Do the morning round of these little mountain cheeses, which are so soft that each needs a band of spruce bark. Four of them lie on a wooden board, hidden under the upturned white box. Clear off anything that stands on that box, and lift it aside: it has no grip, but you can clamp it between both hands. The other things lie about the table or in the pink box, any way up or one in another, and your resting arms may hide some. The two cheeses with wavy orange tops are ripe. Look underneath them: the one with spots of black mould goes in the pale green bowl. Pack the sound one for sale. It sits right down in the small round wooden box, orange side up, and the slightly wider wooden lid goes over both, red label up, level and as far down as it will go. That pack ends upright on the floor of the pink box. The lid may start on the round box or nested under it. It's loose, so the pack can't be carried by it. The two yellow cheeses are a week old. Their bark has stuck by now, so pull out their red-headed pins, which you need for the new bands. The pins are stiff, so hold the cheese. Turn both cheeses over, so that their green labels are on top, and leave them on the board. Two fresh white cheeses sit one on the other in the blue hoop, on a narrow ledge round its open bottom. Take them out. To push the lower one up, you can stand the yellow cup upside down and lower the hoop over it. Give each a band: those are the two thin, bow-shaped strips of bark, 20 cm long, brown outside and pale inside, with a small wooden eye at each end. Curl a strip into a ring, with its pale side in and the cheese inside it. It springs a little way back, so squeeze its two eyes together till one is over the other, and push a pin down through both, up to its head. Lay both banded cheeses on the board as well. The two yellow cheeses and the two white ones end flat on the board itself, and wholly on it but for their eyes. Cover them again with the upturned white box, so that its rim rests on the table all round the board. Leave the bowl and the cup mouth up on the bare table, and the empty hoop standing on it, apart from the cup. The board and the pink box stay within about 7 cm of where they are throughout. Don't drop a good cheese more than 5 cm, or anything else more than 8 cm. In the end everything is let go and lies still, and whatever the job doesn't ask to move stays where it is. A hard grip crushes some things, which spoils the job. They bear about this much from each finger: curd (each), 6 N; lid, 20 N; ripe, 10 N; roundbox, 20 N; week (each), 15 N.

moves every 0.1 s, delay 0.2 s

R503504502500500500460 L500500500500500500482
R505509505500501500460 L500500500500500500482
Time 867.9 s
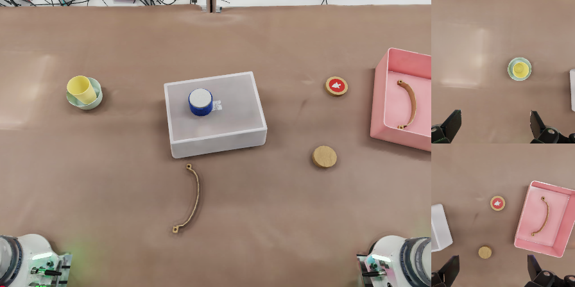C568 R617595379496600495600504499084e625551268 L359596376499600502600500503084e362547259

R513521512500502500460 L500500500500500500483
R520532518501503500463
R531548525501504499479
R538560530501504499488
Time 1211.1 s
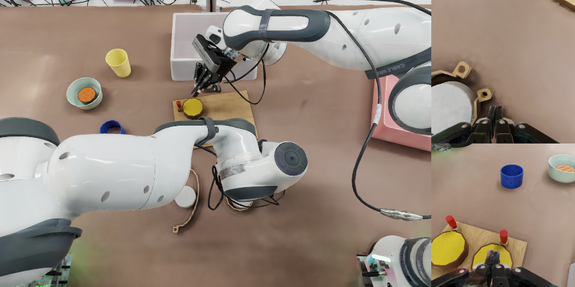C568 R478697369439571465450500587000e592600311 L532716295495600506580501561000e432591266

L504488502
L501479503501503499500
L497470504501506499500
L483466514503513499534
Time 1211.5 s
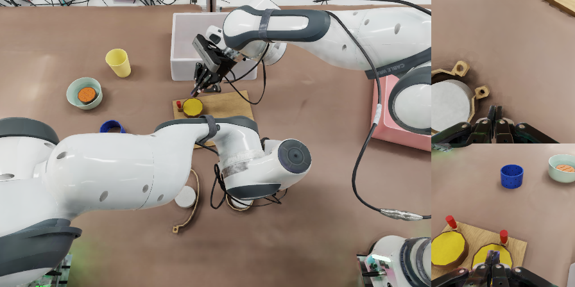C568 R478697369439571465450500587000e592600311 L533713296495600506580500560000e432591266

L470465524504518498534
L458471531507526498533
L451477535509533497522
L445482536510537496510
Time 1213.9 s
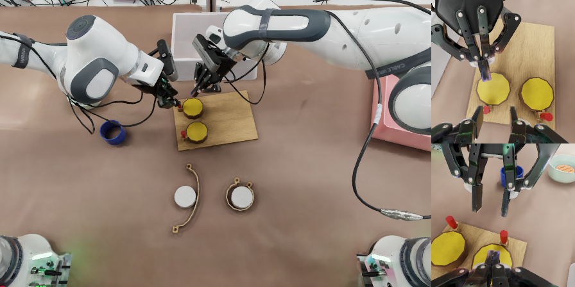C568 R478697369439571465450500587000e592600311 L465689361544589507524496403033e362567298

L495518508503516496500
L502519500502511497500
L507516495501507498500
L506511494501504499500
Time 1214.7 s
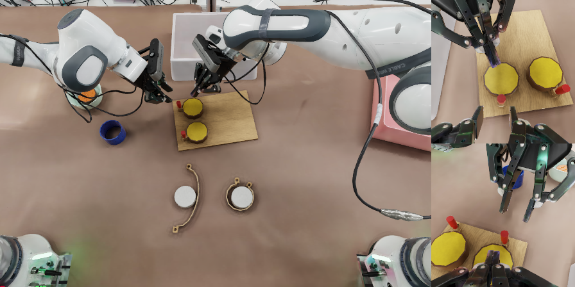C568 R479697369439571465450500587000e592600311 L460694367550586499501498400033e350577307

L502504496
L502504495
L502504495
L502504495
L502504495
L502504495
L502504495
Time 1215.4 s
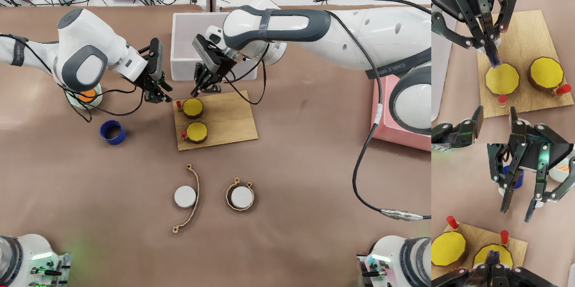C568 R479697369439571465450500587000e592600311 L460694368550586499501499400033e350577307

L502504495
L502503496
L501502497
hold
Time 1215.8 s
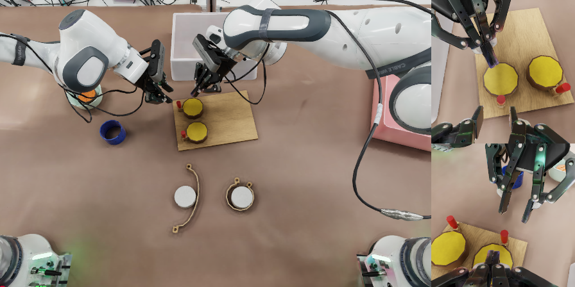C568 R479697369439571465450500587000e593600311 L460695367550587499498500400033e351578308

hold
hold
hold
R497504498 L502501500
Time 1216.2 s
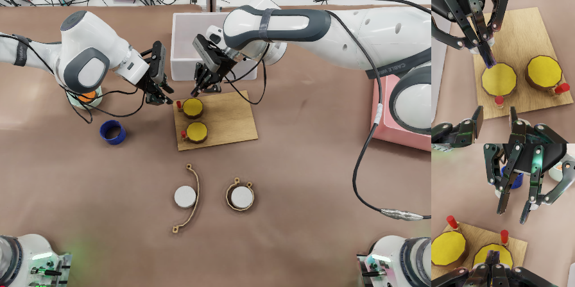C568 R479697369439571465450500587000e593600311 L461695366550587499498500400033e351578308

R494508496 L505504500
R489515493 L511508499
R484521492 L516511499
R483519493 L516509500
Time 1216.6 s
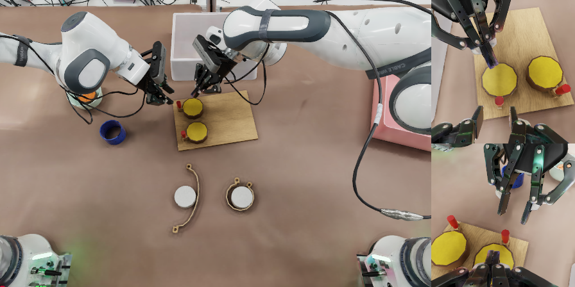C568 R479698368439571464450501587000e592600311 L461696366549587499499500400033e352578308

R483522495 L515509502
R485522497 L513509506
R487519500 L510508508
R489518502 L508509508
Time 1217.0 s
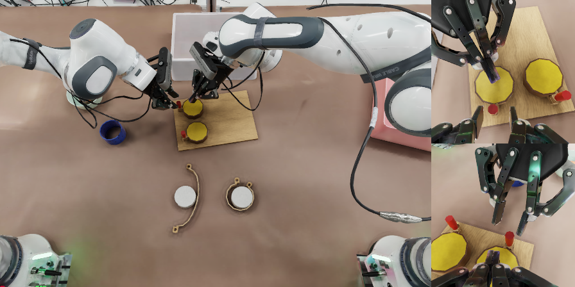C568 R477701366440571464450501586000e591601311 L465699364549587499499500400033e355579309

R490517504 L506509508
R490516505 L505508507
R490515505 L505507507
R489515506 L504507507
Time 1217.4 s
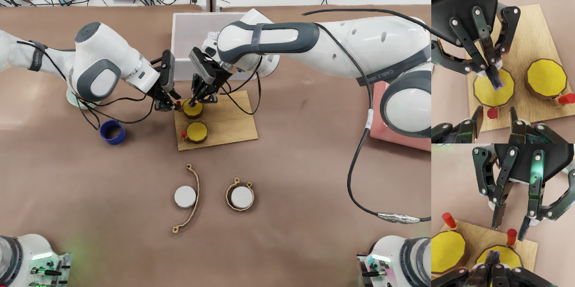C568 R476705364440571464450502587000e590603311 L466702364549587499499500400033e357581311

R489516506502499502500 L504507507
R489514507502499502500 L504505507
R488512507502499503500 L504503507
R488509507502499503500 L505501507
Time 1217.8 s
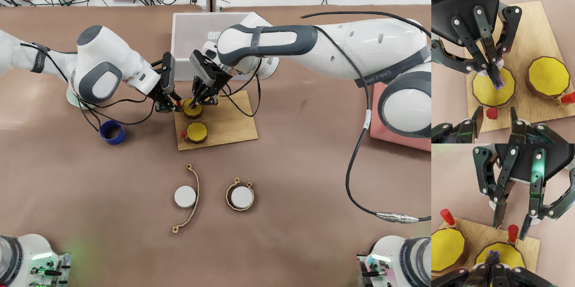C568 R476708364440571464451503587000e590604312 L466704364549587499499500400033e357582312

R488507507502499503500 L504500507
R488507507502499502500 L504500506
R488507507502499502500 L503500505
R488507507502499502500 L502500504
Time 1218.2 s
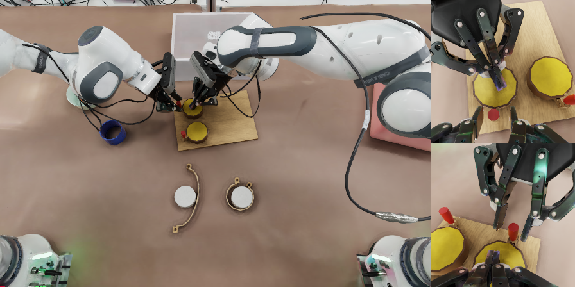C568 R476708364440571464451503587000e590604312 L466705365549587500499500400033e357583312

R488507507502499502500 L502500504
R489507507502499502500 L502500504
R490507507502499502500 L502500504
R492507507 L502500504
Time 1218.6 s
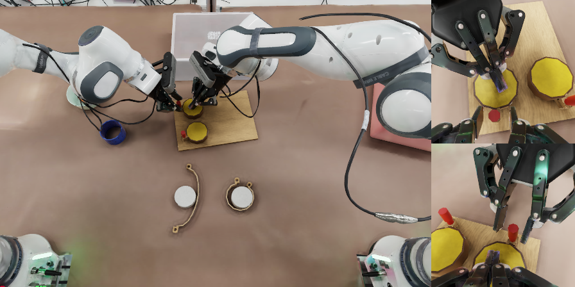C568 R476708364440571464451502587000e590605312 L467705365549587500499500400033e357583312

R495507507 L502500504
R496507507 L502500503
R497507506 L501500502
R497507506
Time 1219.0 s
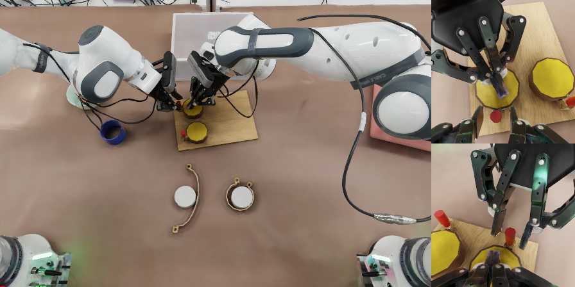C568 R474708364439571464450501587000e589606312 L467705366550587500500500400033e357583312

R497507506
R497507506
R497507506 L498500499
R497507506 L498500499
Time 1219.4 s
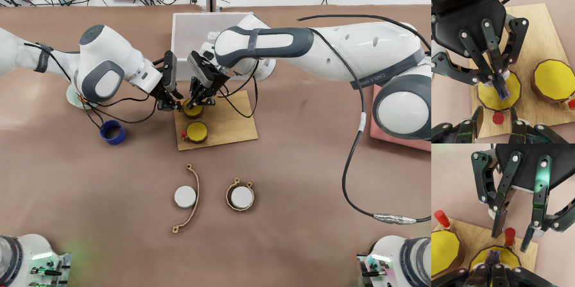C568 R474708364439571464450501587000e589606312 L468705366550587500500500400033e358584313

R498507506
R499507505
R499507505
R499507505
R499507505
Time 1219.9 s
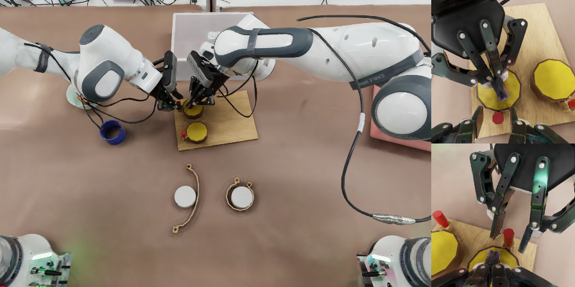C568 R474708365439571464450501587000e589606312 L467705366550587500500500400033e358584313

R499507505
R499507505
R500507504
R500507504
R500507504
R500507504
R500507504 L499499500500500501466
R500507504 L499499500500500501466
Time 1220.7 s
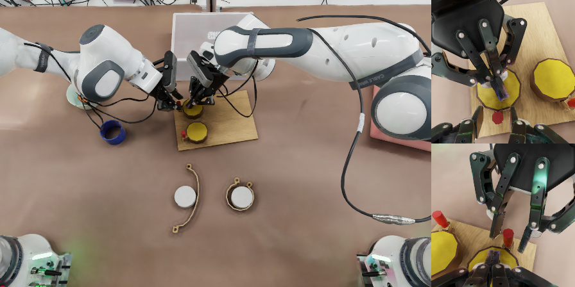C568 R474708365439571464450501587000e589607312 L467705366550587500500500400033e358584313

R500507504 L499499500500500500467
R500507504 L500499500501500500481
R500507504 L500499499501500500487
R500507504 L500499499501500500487
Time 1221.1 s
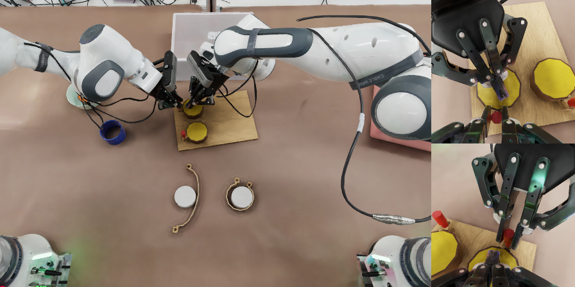C568 R474708365439571464450501587000e589607312 L467705366549587499500500400013e358584313

R500507504 L500499499500500500487
R500507504
R500507504
R500507504
R500507504
R500507504 L500494499
R500507504 L500489499
R500507504 L500482499
R500507504 L499476499
R500501504 L499474499
R500496504 L499474499
R501482502500498501500 L499480499
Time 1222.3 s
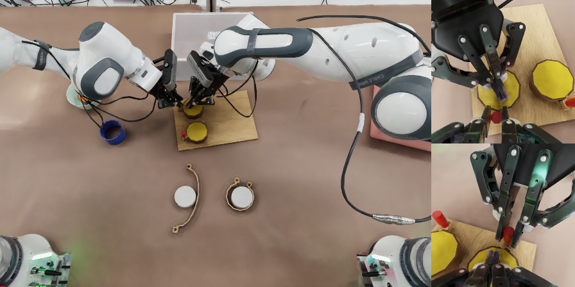C568 R473708365439571464450501587000e589607312 L467702366549587499498500400013e357582312

R503469501500497501500 L499487497
R516464483499491502540 L498493495
R530461465498485502540 L498496495
R546466445496477503540 L498491494498497500490
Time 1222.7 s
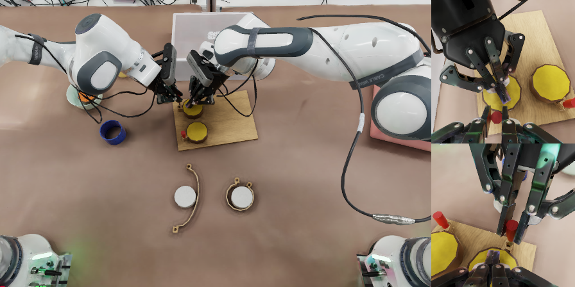C568 R473707365439570463449501586000e589606312 L468698367549587500498501400013e356581310

R560473430495473503540 L498485494498497500490
R568480423495472503540 L505478483498493500490
R571485420496473502540 L511473472499490500490
R572488418497473502534 L520474454499479501490
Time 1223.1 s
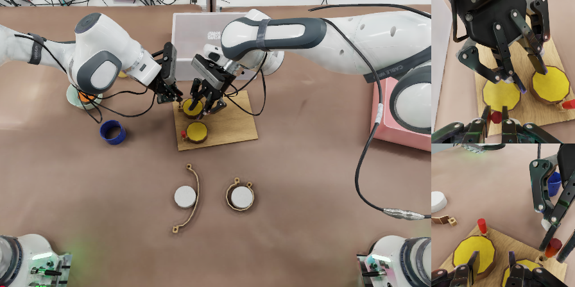C568 R482701351445566449432501574044e594599311 L468696367550587500499501400013e357580310

R572489418498473501521 L526478442500470501490
R571490420498472501508 L524485440501469502490
R570491423498471501500 L519488446502472503490
R563495433499474501500 L513487457503475503490
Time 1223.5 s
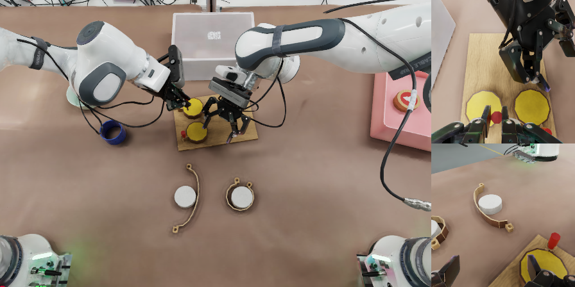C568 R500701326460560430414501550084e601590310 L478691353550586507520497402013e365571302

R557498441499477501500 L511486465503477502490
R545505457500483500500 L509487471503479501490
R537510470501487500500 L509489472502481500490
R527509483502492499500 L509490473502482499490
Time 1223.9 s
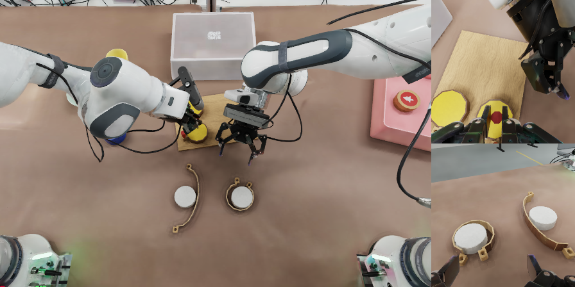C568 R512703310474556421405500531084e603586308 L485690341545588517538498408013e381562288

R519507493502495499500 L510491473501483499490
R514504499502497499500 L510492472501484498490
R512502502502498500500 L511492471501484498490
R511501502502498500500 L511492470501485498490
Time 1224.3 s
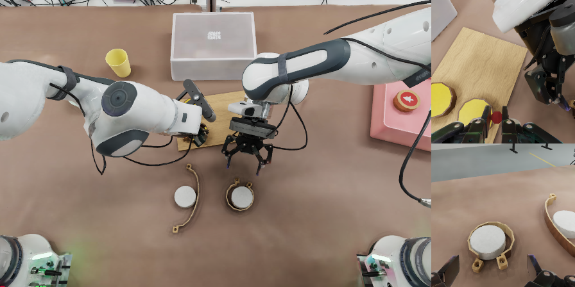C568 R517706303480555419403500524084e603586308 L489689332540588525552501415013e392558275

R510500502503498500500 L511493470501485498490
R510500502503498499500 L512493470501486498490
R509499502503499499500 L511495471500486499490
R509499502 L512497468500484500490
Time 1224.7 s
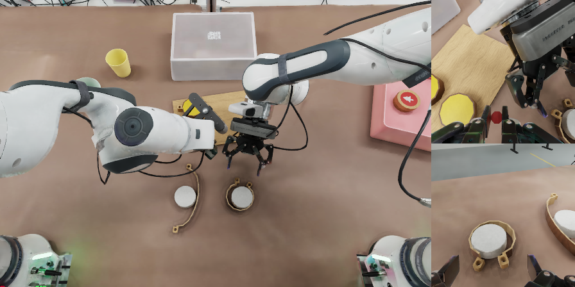C568 R517707303480555419403500524084e603586309 L495687323537587532564501423013e399557262

R509499502 L515499467500482500490
R510499501 L520500464501480500490
R510499501 L526500462502479500490
R509498500 L533500459503474500490
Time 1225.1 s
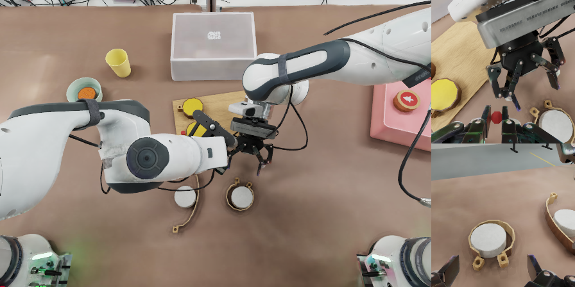C568 R517707304480556419403500524084e604586309 L499685311532588536576499435013e402557250

R508497500 L538501456503470500490
R507497500 L538503460504472500490
R506496500 L537506464504475499490
R504495499 L528514478504481499490
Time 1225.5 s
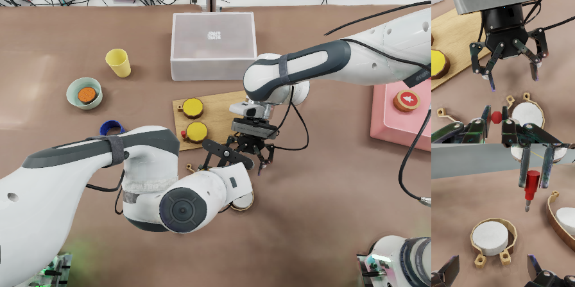C568 R518708304481556420403500523084e604586309 L506685295520589542590500456013e406559237

R504495499 L520521490503485499490
R503495499 L512522500502490499490
R503496499 L507520505501494499490
R503496499 L505512506500496499490
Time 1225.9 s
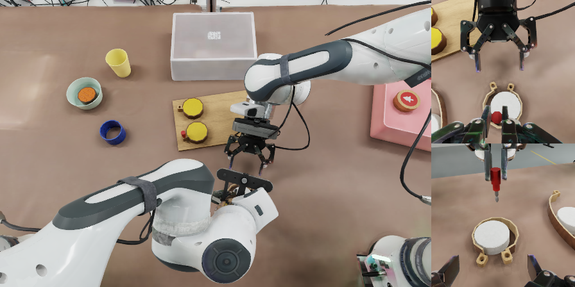C568 R519708304481556420403500523084e604586309 L514688285512587547596501472013e412565227

R503496499 L504506505500497499490
R503495499 L505502504499498498490
R503495499 L505502503499498498490
R503495500 L504502503
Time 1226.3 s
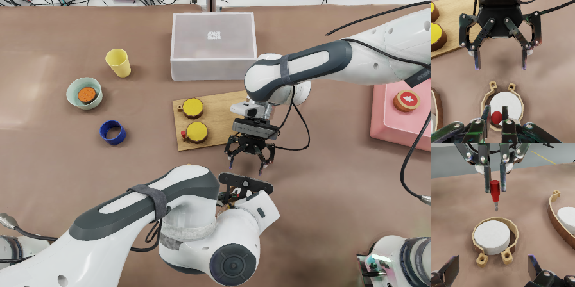C568 R519708304481556420403500523084e604586309 L514692285511587549597502475013e415568225

R503496500 L504502503
R503496500 L504502503
R503496500 L504502503
R503496500 L504502503
R502497500 L503503503
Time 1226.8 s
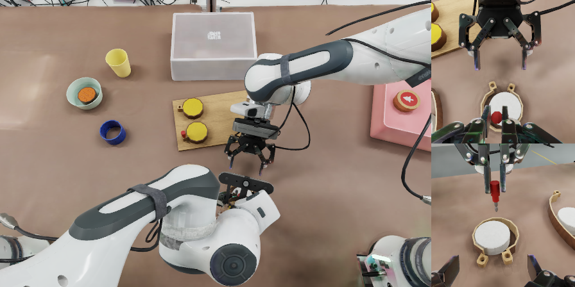C568 R519707304481557420403500523084e605585309 L514692285511587549597502475013e415568225

R502498499 L503503502
R501499499 L503503501
L503502500
L503502500
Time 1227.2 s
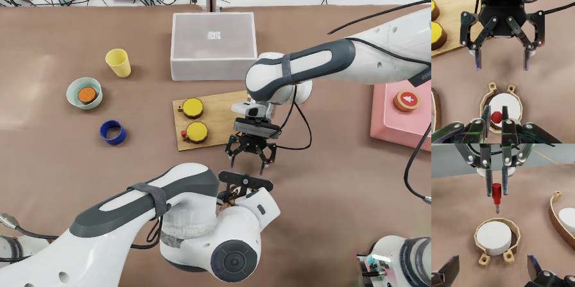C568 R520707304481557420403500523084e605585308 L515692286511587548597501477013e415568225

L502501500
L502501500
L502501500
L502501500
L502501500
L501501500
L501501501
L501501501
hold
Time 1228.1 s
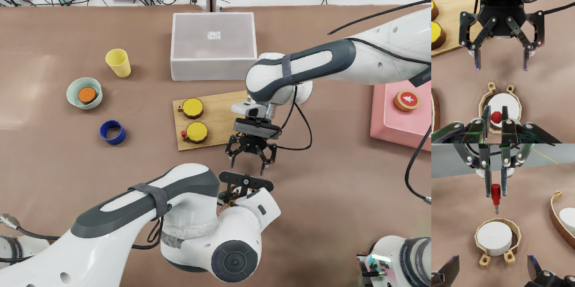C568 R520707304481557420403500523084e605584308 L515692286511587548597501477013e416569225

R499505498499501500500 L500501501500502500490
R499510495499503500500 L500502501500503500490
R499514494499503500500 L500502502500504500490
R499516493499503501500 L498502502500504500490
R498515494499503501500 L497502502500505501490
R496514496498503501500 L496501501500505501490
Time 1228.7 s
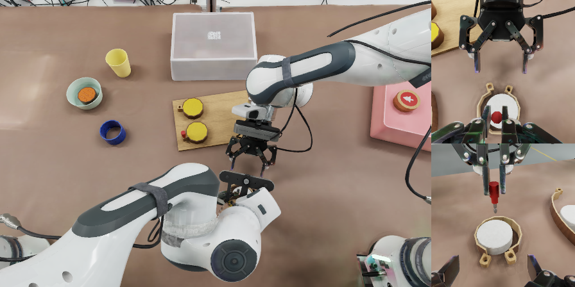C568 R520708303481558421403501524084e605584308 L516692286512587548597499476013e416569225

R495512497498503502500 L495501501500504501490
R495513499497503502500 L495501500500504501490
R495514499497502502500 L494501500500503502490
R495513499497502502500 L494502500500503502490
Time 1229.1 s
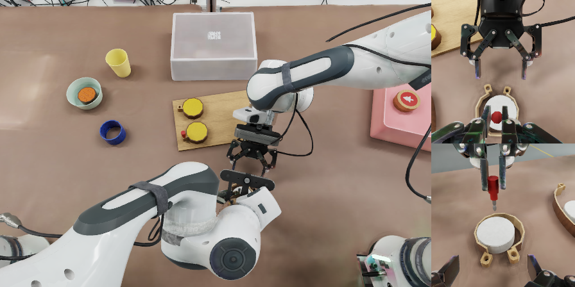C568 R521711302480559422403501525084e605585308 L517693287513587548597499475013e416569225

R495511500497502502500 L494502500500503502490
R495508501498501502500 L494501500500503502490
R496506502498501502500 L494501501500503502490
R496505502 L494501501500503502490
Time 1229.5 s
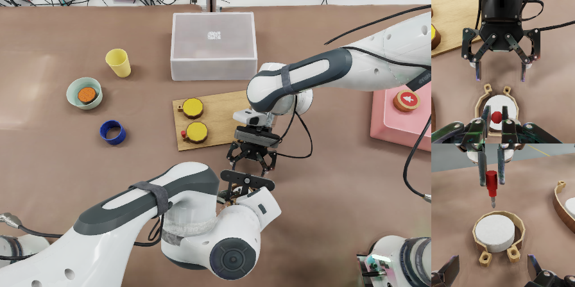C568 R521713301479559422404501526084e605586309 L517693287513587548597499475013e416569225

R496505502 L494501501500503501490
R496505502 L494501500500503501490
R496505502 L494501500500503501490
R496505502 L494501500500503502490
R495505502 L494501500500503502490
R495504502 L494501500500503502490
R494503502 L494501500500503502490
R494501502 L494500500500503501490
R494500502 L494500500
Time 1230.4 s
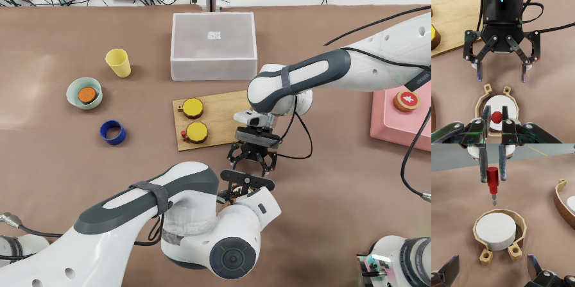C568 R521715301479558421404501527084e605587310 L517693287513587548597499474013e416569226

R494499502 L495500500
R494499502 L496499500
R495499502 L496498500
R496500501 L497498499
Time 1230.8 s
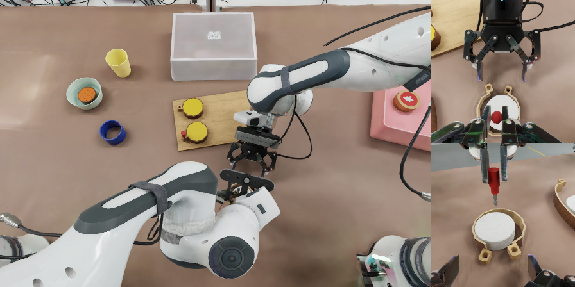C568 R521715301478558421404501527084e605587310 L516693287513587548596500473013e416569226

R498501500 L497498499
L497498499
L497498500
L497498500
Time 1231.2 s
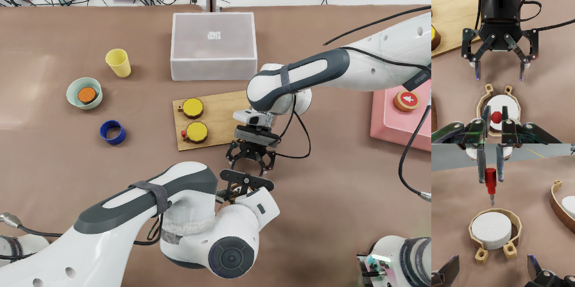C568 R520715302477557421404500528084e605588310 L516693287513587548596500473013e416569226

L497498500
L497498500
L497498500
L497497500
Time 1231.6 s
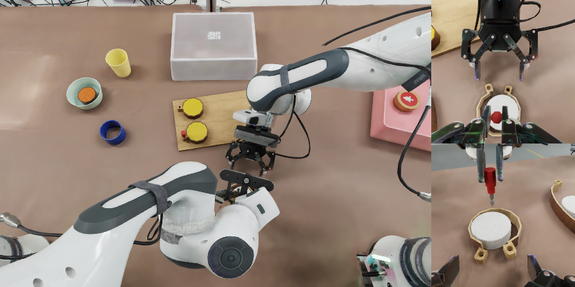C568 R519715302477557421404500528084e605588310 L516694287513587547596500473013e416569226

R501498499 L497497500
R501498499 L497497500
R501498500 L498496499
L498496499
